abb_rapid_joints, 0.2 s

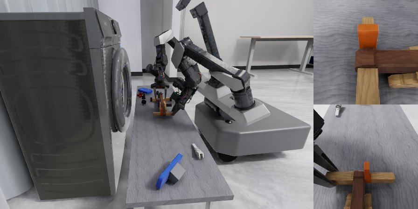R joints 39 122 -57 -21 17 -49, 295 -3 403, 6 64 -76, 100 -9 1, 50. L joints -53 136 -27 -65 34 -32, 231 91 328, 51 -11 -85, -9 -99 7, 19. Camera 451 1023 770, -12 -92 -37, -99 13 -1
T_ROB_R: MoveAbsJ [39.1,122.2,-56.7,-21.2,16.8,-48.7], vmax, fine, tool0;
T_ROB_R: g_MoveTo 49.9;
T_ROB_L: MoveAbsJ [-52.7,136.3,-27.0,-64.8,34.1,-31.8], vmax, fine, tool0;
T_ROB_L: g_MoveTo 18.8;

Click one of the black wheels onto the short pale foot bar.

T_ROB_R: MoveAbsJ [32.0,116.2,-52.6,-15.5,18.7,-46.7], vmax, fine, tool0;
T_ROB_R: g_MoveTo 51.2;
T_ROB_L: g_MoveTo 0.0;
